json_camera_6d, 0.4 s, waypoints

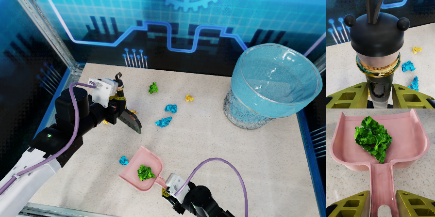R 17 278 627, -69 -14 71, 58 -70 42, 25. L -148 -34 594, 43 -46 78, 88 39 -26, 23. Camera 763, -1 -45 -89
{"right": {"position": [0.017, 0.278, 0.627], "rotation": [-0.439, -0.701, -0.562, 0.577, -0.699, 0.422], "gripper": 0.025}, "left": {"position": [-0.148, -0.034, 0.594], "rotation": [0.179, -0.798, -0.575, 0.885, 0.386, -0.261], "gripper": 0.023}}

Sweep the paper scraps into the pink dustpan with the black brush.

{"right": {"position": [-0.028, 0.239, 0.623], "rotation": [-0.363, -0.723, -0.588, 0.695, -0.630, 0.346], "gripper": 0.000}, "left": {"position": [-0.182, -0.067, 0.607], "rotation": [0.075, -0.830, -0.553, 0.975, 0.178, -0.135], "gripper": 0.000}}
